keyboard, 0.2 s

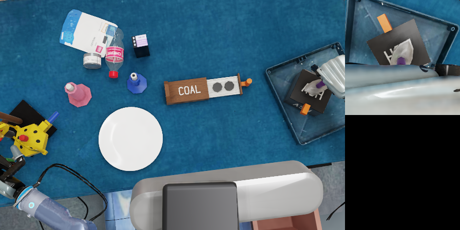R 446 962 258, 0 100 0, -62 0 78, 33, tips -33 82 131, -32 137 132, -28 83 92, -42 84 79, -72 97 92. L -436 881 57, 10 0 99, -99 -1 10, 36, tips 17 79 125, 15 136 127, 15 85 84, 29 85 71, 58 99 87. Camera 1121, 0 99 16, 100 0 0

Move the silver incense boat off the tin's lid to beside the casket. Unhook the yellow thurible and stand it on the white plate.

R> f6 w1 z7 L> r1 w7 z7
